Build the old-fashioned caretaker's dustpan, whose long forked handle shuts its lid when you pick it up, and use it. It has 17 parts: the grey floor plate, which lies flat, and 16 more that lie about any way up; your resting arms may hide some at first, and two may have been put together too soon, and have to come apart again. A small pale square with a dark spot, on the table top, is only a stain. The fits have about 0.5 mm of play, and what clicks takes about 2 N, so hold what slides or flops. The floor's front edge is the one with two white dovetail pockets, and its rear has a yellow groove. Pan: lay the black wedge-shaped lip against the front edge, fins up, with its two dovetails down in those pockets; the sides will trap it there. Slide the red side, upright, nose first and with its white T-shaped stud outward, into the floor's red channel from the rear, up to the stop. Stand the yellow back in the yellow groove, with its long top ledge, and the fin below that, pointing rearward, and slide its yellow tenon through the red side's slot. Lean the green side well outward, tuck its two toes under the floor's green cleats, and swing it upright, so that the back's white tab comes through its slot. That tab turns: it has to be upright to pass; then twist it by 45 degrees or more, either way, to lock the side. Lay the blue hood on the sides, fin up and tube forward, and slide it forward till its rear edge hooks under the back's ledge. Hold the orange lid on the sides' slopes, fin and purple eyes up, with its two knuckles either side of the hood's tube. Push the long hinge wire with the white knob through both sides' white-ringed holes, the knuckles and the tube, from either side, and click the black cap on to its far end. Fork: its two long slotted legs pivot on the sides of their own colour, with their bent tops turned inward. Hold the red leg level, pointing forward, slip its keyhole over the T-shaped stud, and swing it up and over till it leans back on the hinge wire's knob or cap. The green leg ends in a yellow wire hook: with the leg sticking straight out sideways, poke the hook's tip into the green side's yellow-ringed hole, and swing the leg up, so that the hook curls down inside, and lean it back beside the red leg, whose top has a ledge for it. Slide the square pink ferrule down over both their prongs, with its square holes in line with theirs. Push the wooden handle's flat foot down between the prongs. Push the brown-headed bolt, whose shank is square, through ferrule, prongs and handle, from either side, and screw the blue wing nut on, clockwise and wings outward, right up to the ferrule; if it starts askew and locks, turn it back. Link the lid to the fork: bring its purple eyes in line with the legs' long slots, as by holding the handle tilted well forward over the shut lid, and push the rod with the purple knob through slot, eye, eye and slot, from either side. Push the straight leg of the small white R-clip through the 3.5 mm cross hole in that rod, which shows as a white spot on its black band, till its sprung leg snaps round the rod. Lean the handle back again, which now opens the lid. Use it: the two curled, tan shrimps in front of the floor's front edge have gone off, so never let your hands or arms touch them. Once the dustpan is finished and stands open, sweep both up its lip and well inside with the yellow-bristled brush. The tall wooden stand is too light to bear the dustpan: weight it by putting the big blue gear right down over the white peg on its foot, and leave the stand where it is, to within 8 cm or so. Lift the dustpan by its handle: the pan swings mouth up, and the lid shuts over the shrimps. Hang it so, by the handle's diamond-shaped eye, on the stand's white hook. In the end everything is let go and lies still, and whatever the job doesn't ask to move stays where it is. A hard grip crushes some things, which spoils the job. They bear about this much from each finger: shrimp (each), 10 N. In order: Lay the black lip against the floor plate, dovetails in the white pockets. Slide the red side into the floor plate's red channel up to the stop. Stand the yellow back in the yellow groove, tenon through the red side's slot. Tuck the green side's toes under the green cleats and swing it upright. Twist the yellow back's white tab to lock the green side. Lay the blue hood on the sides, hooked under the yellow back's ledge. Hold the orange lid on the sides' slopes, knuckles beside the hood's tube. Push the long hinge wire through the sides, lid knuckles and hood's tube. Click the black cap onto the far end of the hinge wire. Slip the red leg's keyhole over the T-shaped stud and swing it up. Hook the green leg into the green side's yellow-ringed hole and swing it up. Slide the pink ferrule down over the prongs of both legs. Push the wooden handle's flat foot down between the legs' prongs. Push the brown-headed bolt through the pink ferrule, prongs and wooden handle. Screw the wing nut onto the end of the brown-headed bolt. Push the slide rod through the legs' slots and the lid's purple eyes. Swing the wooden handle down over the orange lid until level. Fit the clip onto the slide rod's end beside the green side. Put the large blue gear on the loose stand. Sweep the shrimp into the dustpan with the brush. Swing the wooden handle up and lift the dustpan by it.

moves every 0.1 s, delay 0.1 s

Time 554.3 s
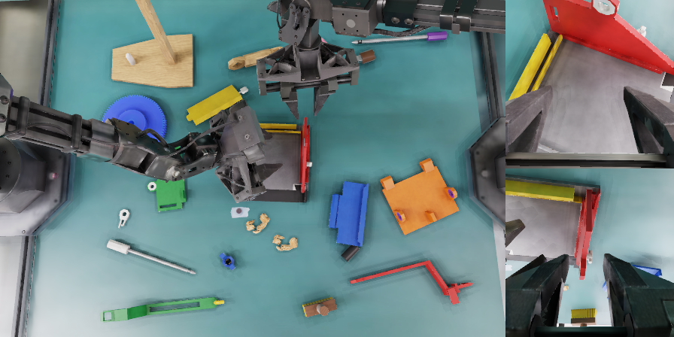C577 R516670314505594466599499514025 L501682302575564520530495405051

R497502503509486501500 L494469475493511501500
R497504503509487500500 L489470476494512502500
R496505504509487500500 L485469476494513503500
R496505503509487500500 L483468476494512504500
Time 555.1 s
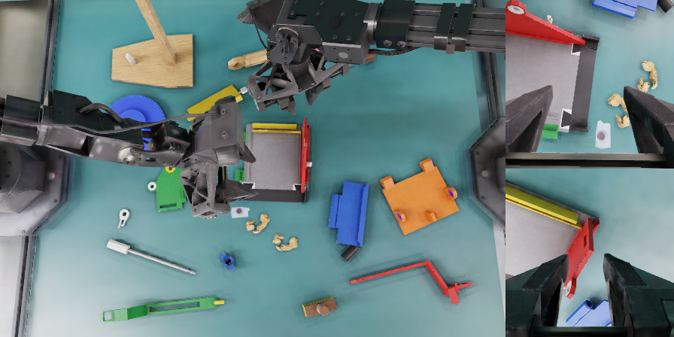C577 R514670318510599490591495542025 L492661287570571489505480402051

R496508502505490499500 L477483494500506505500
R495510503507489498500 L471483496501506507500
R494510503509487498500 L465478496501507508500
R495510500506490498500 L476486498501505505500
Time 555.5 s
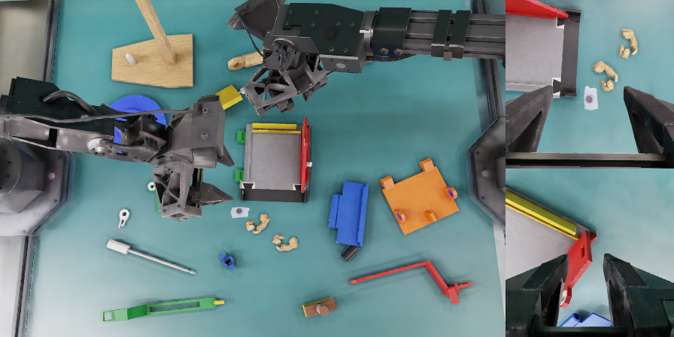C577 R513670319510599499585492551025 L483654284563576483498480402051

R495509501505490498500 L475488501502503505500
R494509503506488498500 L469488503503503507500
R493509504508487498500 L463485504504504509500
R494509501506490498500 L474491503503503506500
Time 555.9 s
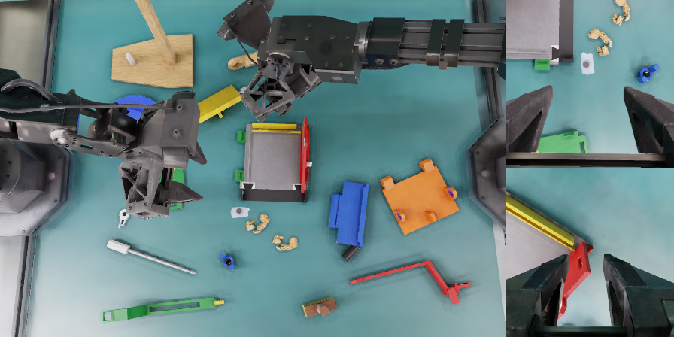C577 R511671321510599509578486561025 L471647284555582482494482402051

R494509500506490498500 L474492505503501506500
R493509502507488498500 L469492508504500508500
R492509503508486498500 L462490510505500509500
R494508501506490498500 L474494508504500506500
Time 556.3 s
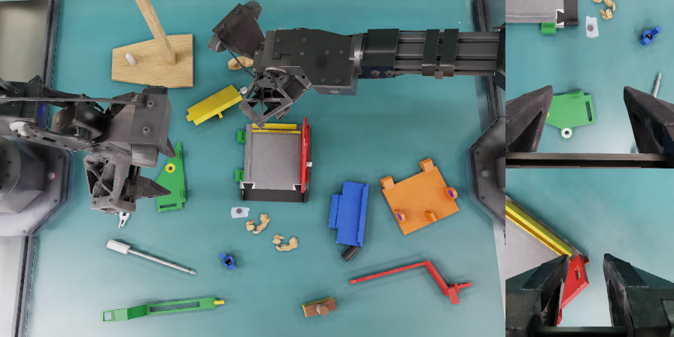C577 R509671322509598518570481569025 L461643286548586485494486401051

R492508501506490498500 L474495509504499506500
R491508501507488498500 L469496511505498508500
R490508502508487497500 L463493513506497509500
R493508500506490498500 L474497509504498507500
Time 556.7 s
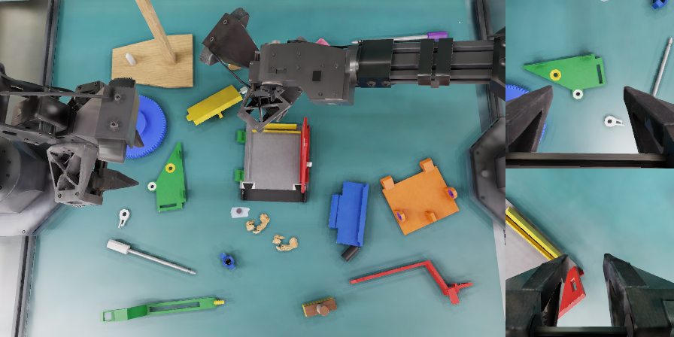C577 R507671323507596525563476574025 L452640288543590490496490401051

R491508500507488498500 L474497511505498507500
R488507502509485497500 L469497513506496508500
R490508500508487497500 L475498511504497506500
R488507499509486497500 L488501506502498504500
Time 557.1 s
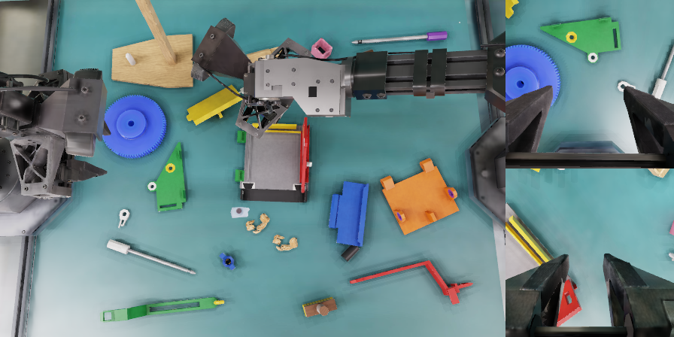C577 R504671324504594534552469579025 L441637292537593496500496400051

R485506500511483497500 L497504502501499503500
R482506499512480496500 L499505501
R480505497513479496500 L500504500
R479504497513480496500 L501504500
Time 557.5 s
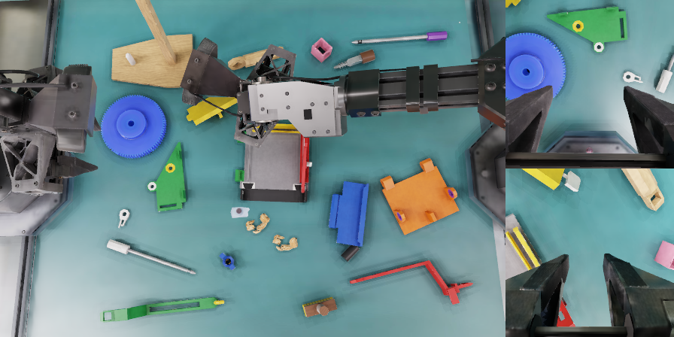C577 R499671325498589546536458583025 L439637293535593498502497400051

R479504496513480496500 L500504500
R479505495513480496500 L501502500
R478505493513480496500
R478505491514479496500
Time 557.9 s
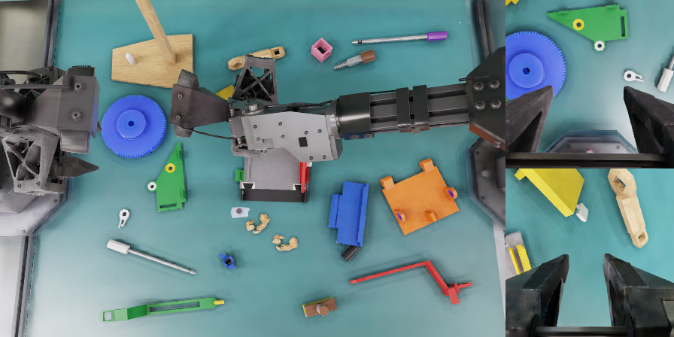C577 R493670324489582557515445582025 L439638293534594498502497400051

R478506490514479496500
R478507488514479495500
R479510487513480495500
R480513485513481495500
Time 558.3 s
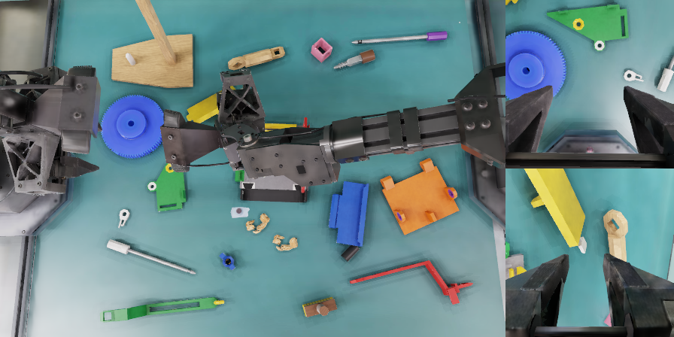C577 R485669321477573565495432574025 L439638293534594498502497400051

R482514486512482495500
R487514488509486495500
R491516490507489496500
R494517493506492496500
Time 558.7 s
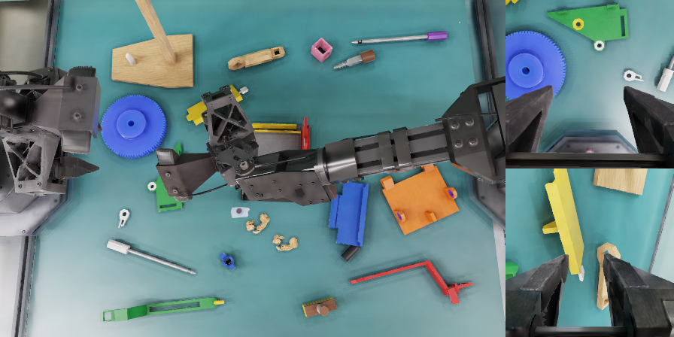C577 R478670318467566568480425563025 L439638293534594498502497400051

R496518493505493496500
R498518494505494496500
R498517493504494496500
R499517494504494496500
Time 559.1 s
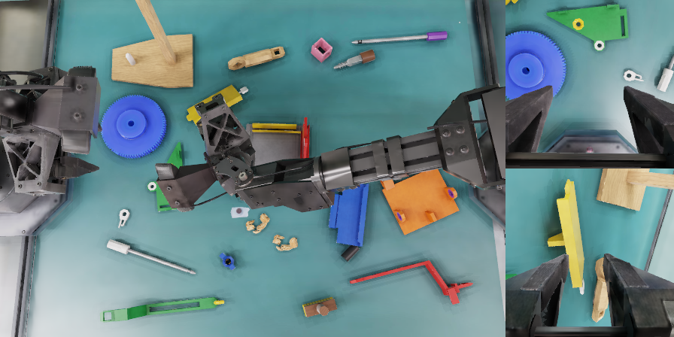C577 R476672316463563569475422558025 L439638293534594498502497400051

R498517493504494496500
R500516494503495497500
R501514496502497497500
R503512498502498497500
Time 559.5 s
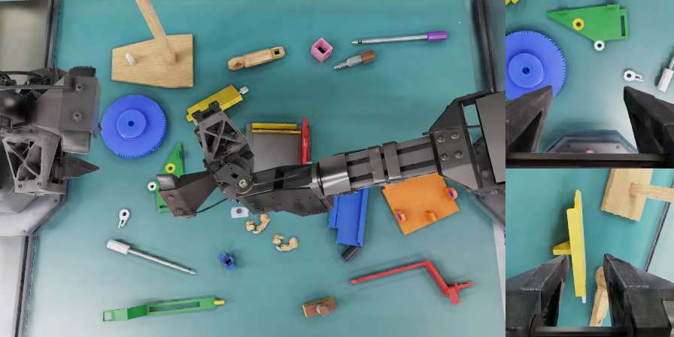C577 R474674314461561568472421554025 L439638293534594498502497400051

R503511498502499497500
R503511498502499497500
R503511498501499497500
R502508498
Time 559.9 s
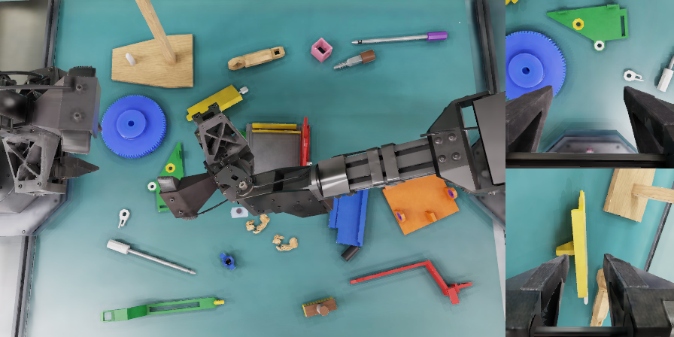C577 R474675314461561569471421554025 L439638293534594498502497400051

R502506500
R502504501
R501501500
hold
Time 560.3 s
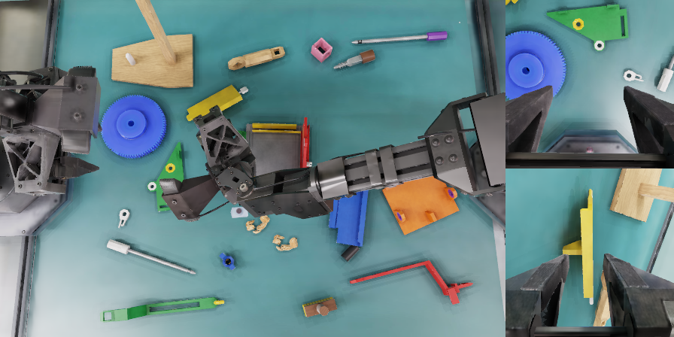C577 R475677314462561569469421553025 L439638293534594498502497400051

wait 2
R497505506
R494509511
R494507511
R493504514
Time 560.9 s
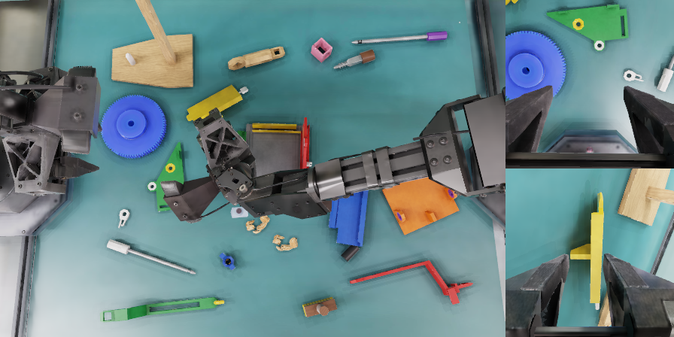C577 R475680314462562568467422553025 L439638293534594498502497400051

R492502515
R492501513
R492500512
R493500512
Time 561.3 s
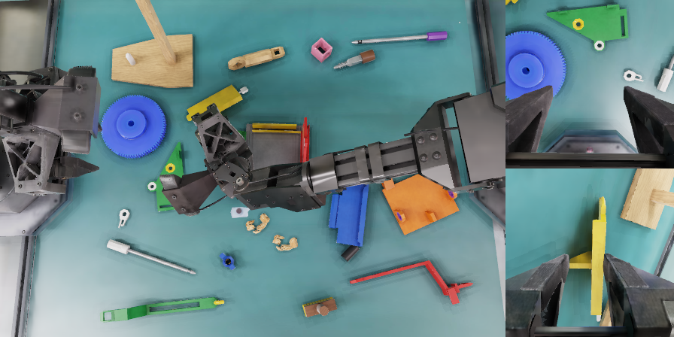C577 R473683317462562569467422553025 L439638293534594498502497400051

R494499511
R493499510
R493499511
R493499510
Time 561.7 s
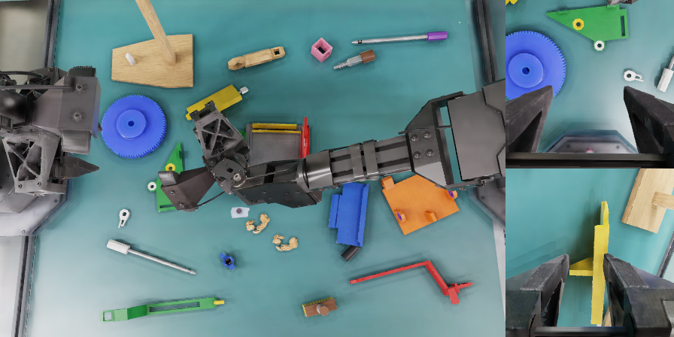C577 R472685319462562568467422553025 L439638293534594498502497400051

R495497509
R496497508
R497496506
R496495505
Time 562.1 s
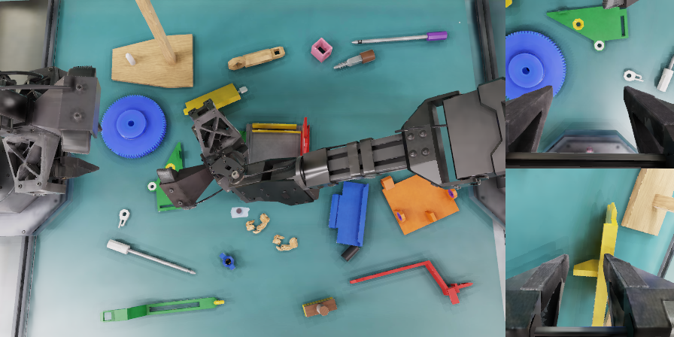C577 R472685320462562569467422553025 L439638293534594498502497400051

R497495506
R496494505
R498496505
R498497503
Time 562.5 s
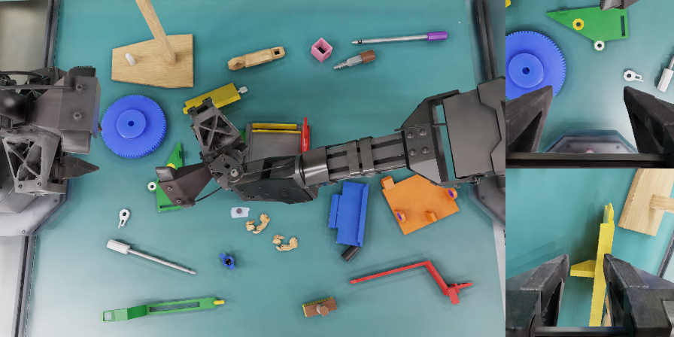C577 R471685321461562569468421553025 L439638293534594498502497400051

R499498501
hold
hold
hold
R500500500500500501475
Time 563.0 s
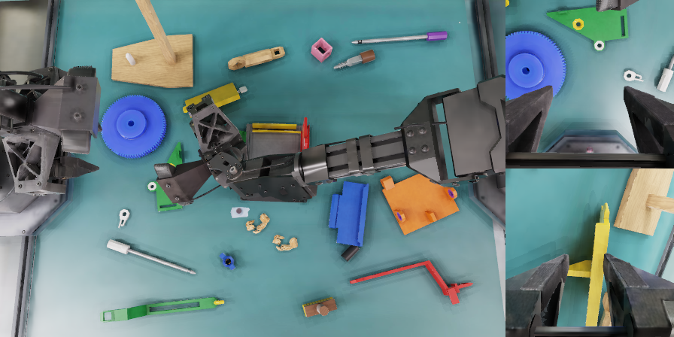C577 R471684322461562569469421553025 L439638293534594498502497400051

R500499500500500501475
R500499500500500501488
hold
hold
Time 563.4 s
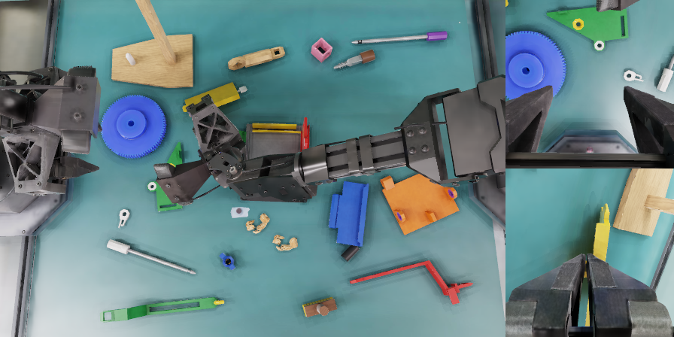C577 R470684322461561569469421553000 L439638293534594498502497400051

hold
R501492500
R501485500
R501476500
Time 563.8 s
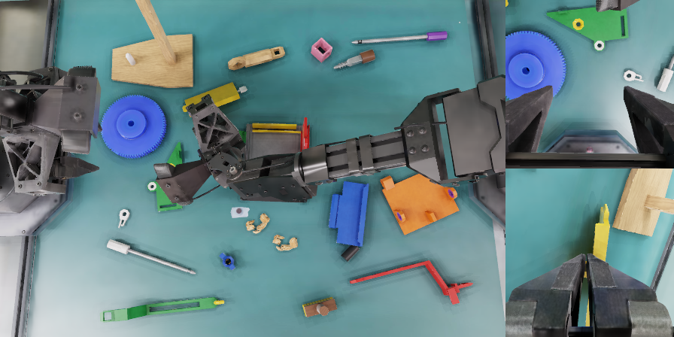C577 R471684322461562569469421553000 L439638293534594498502497400051

R500468500
R499474500
R498482500
R497487500
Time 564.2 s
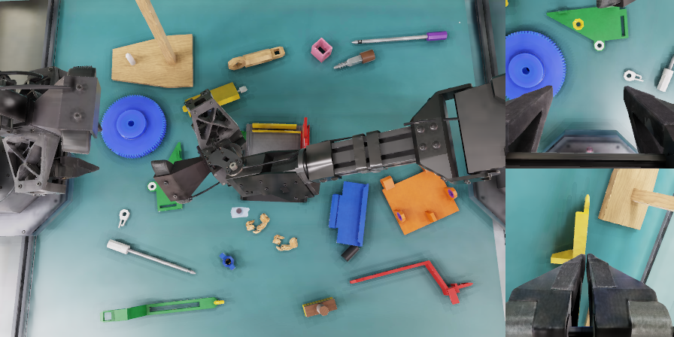C577 R471679322462562569468421553000 L439638293534594498502497400051

R497488500
R497488500
R497490500
R498493500
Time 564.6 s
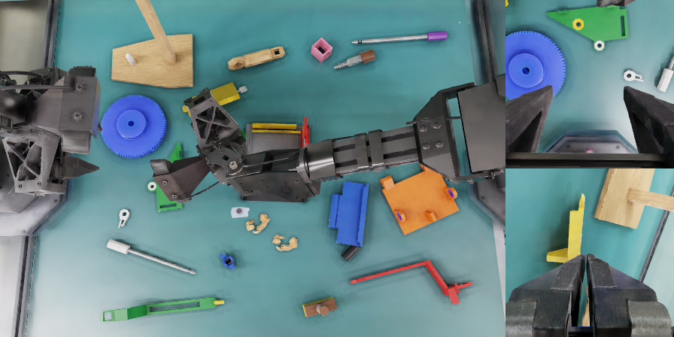C577 R471677322462562569469421553000 L439638293534594498502497400051

R499497500
R499498500
hold
hold
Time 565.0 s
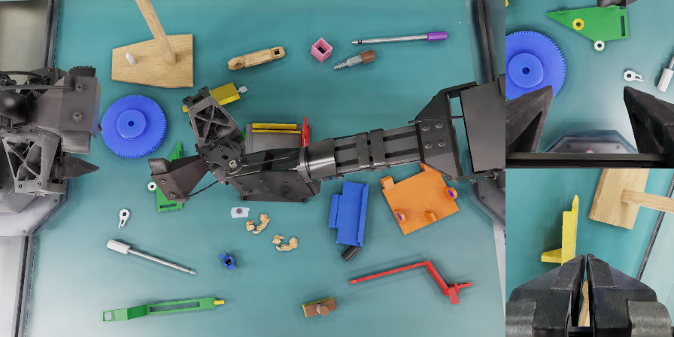C577 R471676322461561569469421553000 L439638293534594498502497400051

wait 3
R500501500500500499530
R500500500500500499530
R500500500500500499521
hold
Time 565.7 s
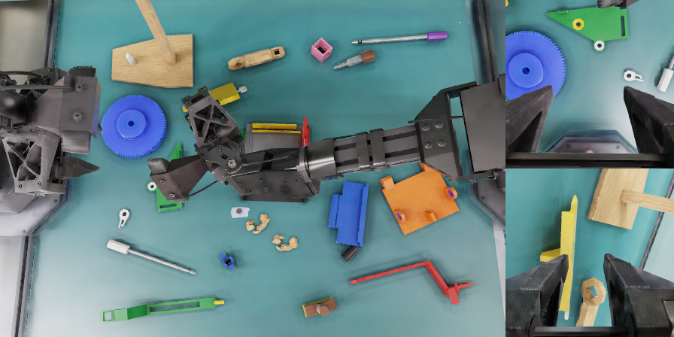C577 R471675322461562569469421553029 L439638293534594498502497400051

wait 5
R501502501
R501502501
R501502501
hold
hold
hold
R501502496499505500500
R502502494498509500500
R501503492498507500500
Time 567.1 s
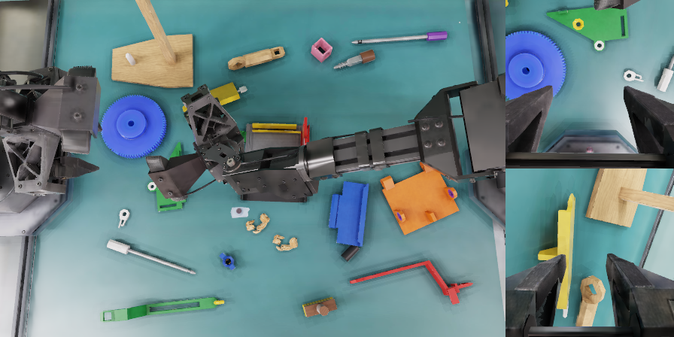C577 R471674322464562570471421554030 L439638293534594498502497400051

R501507489498506499500
R500507486498507499500
R501508484498508499500
R502507486498507499500
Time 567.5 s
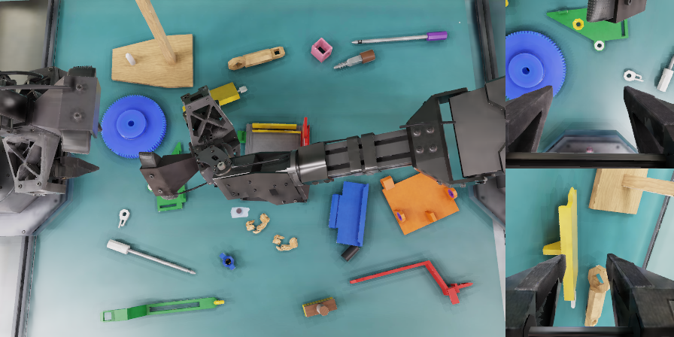C577 R472674320472564572476423559030 L439638293534594498502497400051

R501507489499504500500
R500506492
R499506495
R499505495
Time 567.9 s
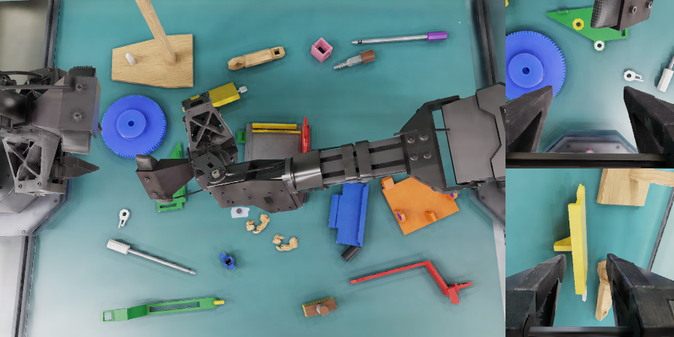C577 R472675319474564572478423560030 L439638293534594498502497400051

R499505494
R499505494
R499504495
R500502497
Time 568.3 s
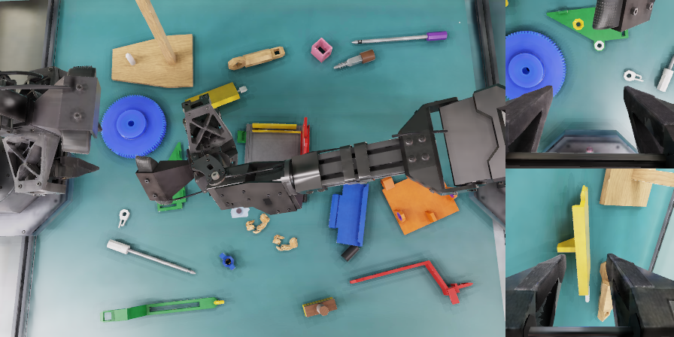C577 R472676318474564572478423560030 L439638293534594498502497400051

hold
hold
hold
R497506506501499500500
R495512510502499500500
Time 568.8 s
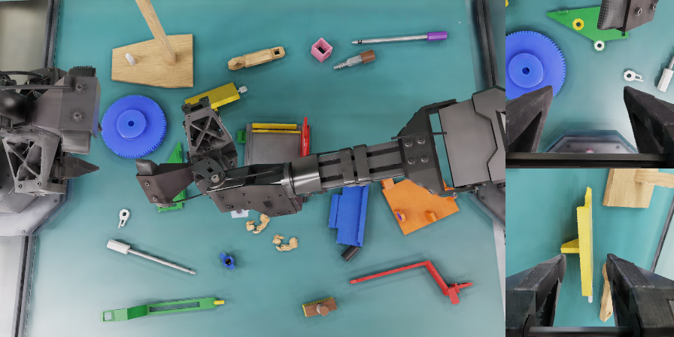C577 R472677317474564572478423560030 L439638293534594498502497400051

R496510510
R497508512502500501500
R497507514502501501500
R498506513
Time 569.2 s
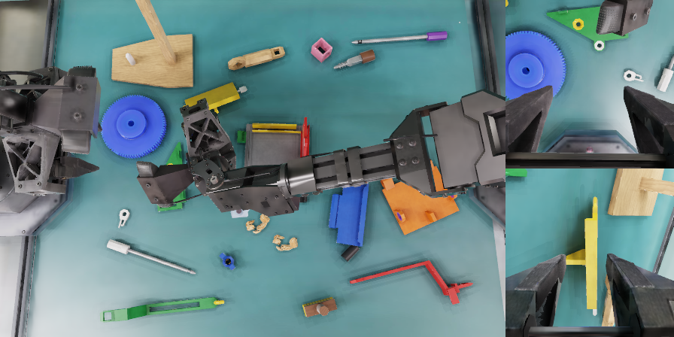C577 R470680319473563573477422558030 L439638293534594498502497400051

R498505512
R498505511
R498504511501501500500
R498503511
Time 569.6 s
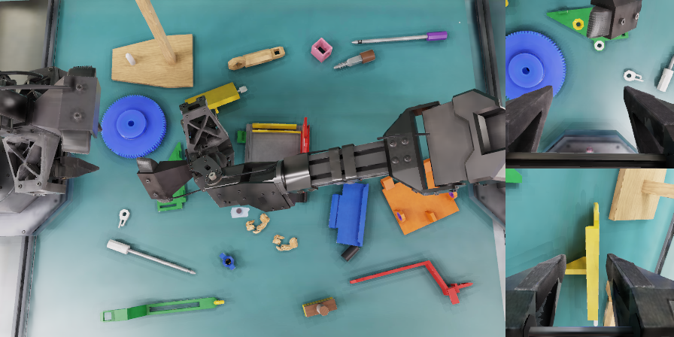C577 R469682321473562574478421558030 L439638293534594498502497400051

R499504511
R499503511
R499502509
R500500507
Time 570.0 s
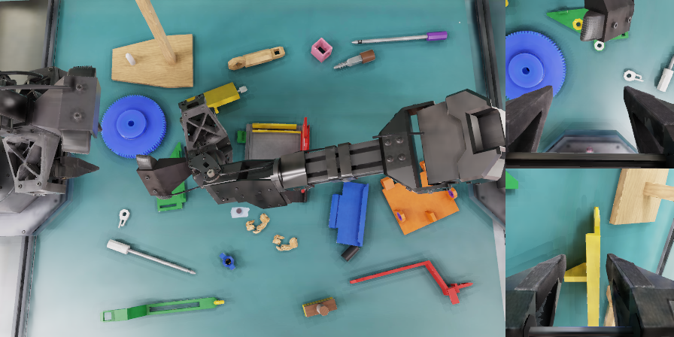C577 R469684323473562574478421557030 L439638293534594498502497400051

R500499506
R500499505
R501499505
R500498505
R501499505
R501498503
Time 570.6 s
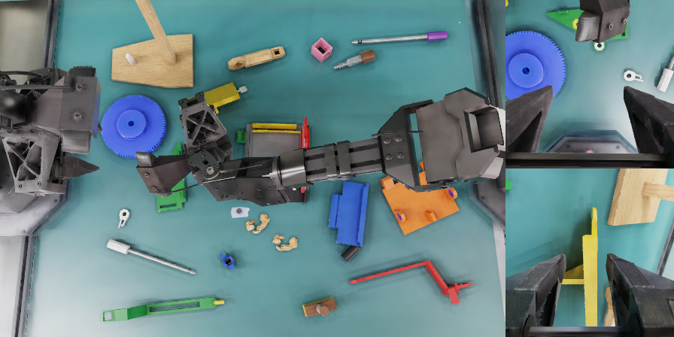C577 R469684324474561574478421558030 L439638293534594498502497400051

hold
hold
hold
R500500499500499500470
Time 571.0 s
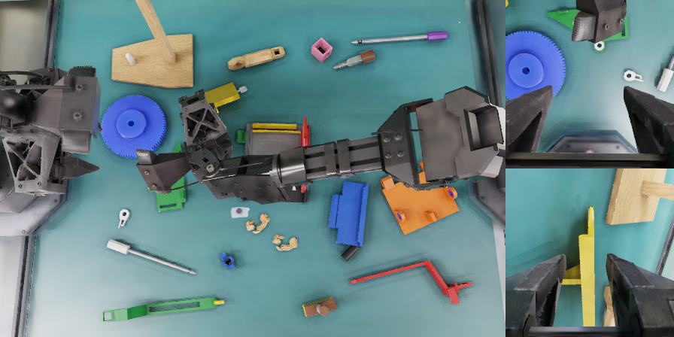C577 R469684325474561574479421558030 L439638293534594498502497400051

R500500499500499500470
R500499500500499500484
R501500499500500500491
R502500499500500500491
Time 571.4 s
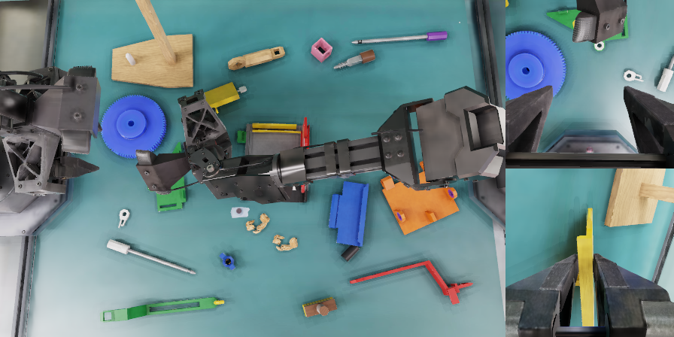C577 R468684325473561574478421557010 L439638293534594498502497400051

R502500499500500500491
R501491499
R500484500
R500476500499501500491
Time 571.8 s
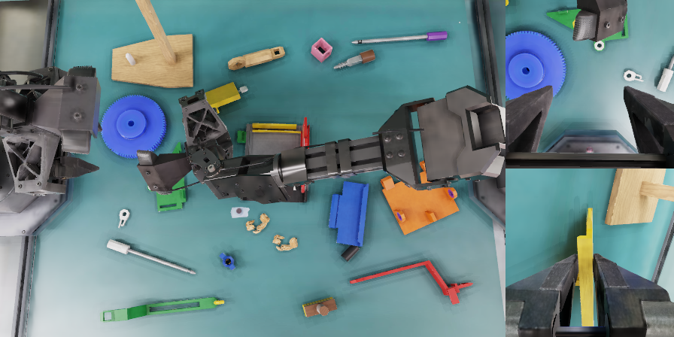C577 R469684325473561574478421557009 L439638293534594498502497400051

R498468500
R497474501
R495481501500500503491
R495486501501500503491
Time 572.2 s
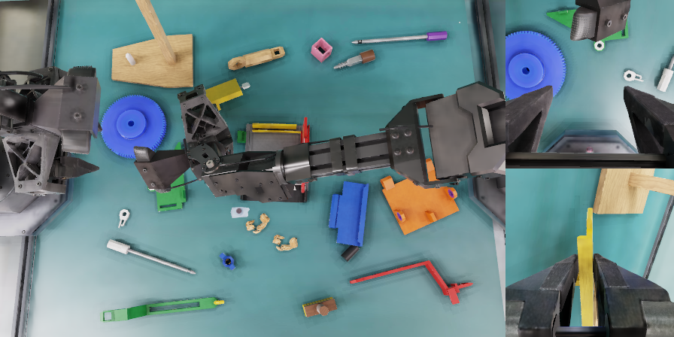C577 R470679324475563574476422558010 L439638293534594498502497400051

R495488501
R495488501
R494488501500500503491
R496490501
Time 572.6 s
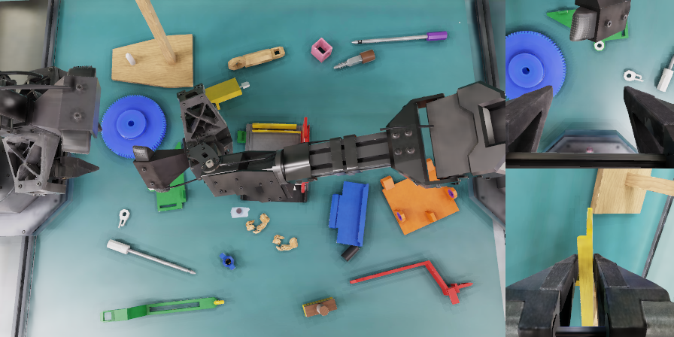C577 R470678324475562574477422558010 L439638293534594498502497400051

R498493501
R499496501
hold
hold
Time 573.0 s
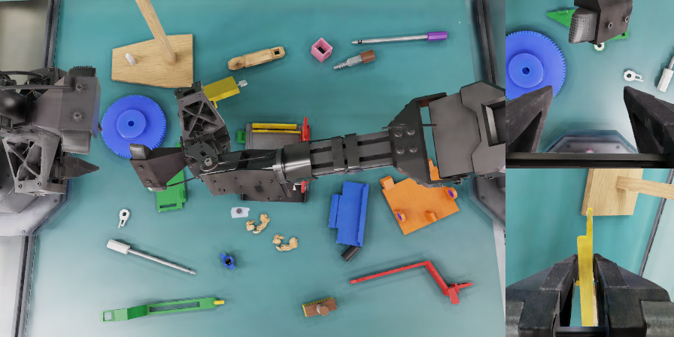C577 R469676324474562574478421558010 L439638293534594498502497400051

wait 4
R504491496498505504491
R508481494495510508491
R511478492492514511491
R512479491491515512491
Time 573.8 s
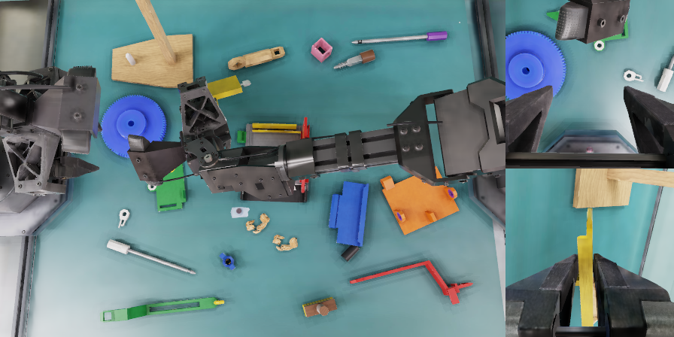C577 R471670324476563574491423563010 L439638293534594498502497400051

R512486492491516512491
R512491493491516511491
R512495494491516511491
R512496496491517511491
